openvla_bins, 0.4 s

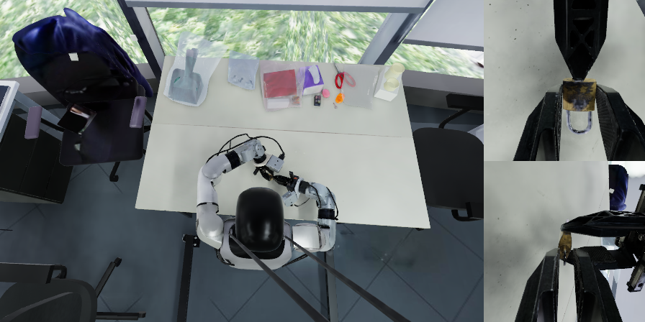R 138 72 999, -82 -24 53, -32 -58 -75, 11. L 116 64 1006, 43 67 60, -52 73 -45, 24. Camera 1042, 1 -32 -95

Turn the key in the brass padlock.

130 130 122 129 124 133 31 130 126 127 126 126 117 28
